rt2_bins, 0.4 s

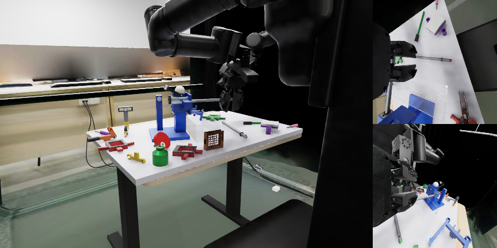R 408 -65 224, -21 93 -31, 41 -21 -89, 35. L 323 -49 100, 23 -10 -97, 28 96 -4, 23. Camera -407 690 313, 79 -55 -26, -57 -82 0

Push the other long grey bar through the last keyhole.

0 128 128 128 128 128 128 144 121 118 114 134 126 117 180
